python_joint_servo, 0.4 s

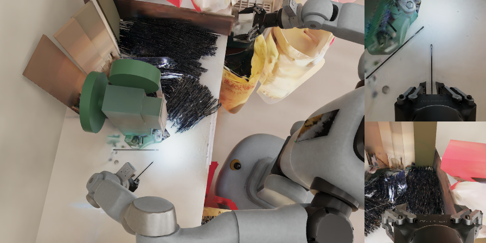R joints -107 40 55 124 48 -34 -6, 431 -349 217, 80 21 -56, 27 -96 1, 102. L joints 152 57 -45 -65 -53 -20 38, 493 322 12, -6 -25 -96, -97 26 0, 22. Camera 287 314 1270, 12 -22 -97, -87 -49 0
right.servo_j([-1.866, 0.693, 0.956, 2.169, 0.840, -0.590, -0.112])
right.gripper.move(0.102)
left.servo_j([2.645, 0.996, -0.793, -1.126, -0.922, -0.352, 0.658])
left.gripper.move(0.022)

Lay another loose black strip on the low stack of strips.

left.servo_j([2.646, 0.995, -0.793, -1.125, -0.922, -0.355, 0.658])
left.gripper.move(0.017)
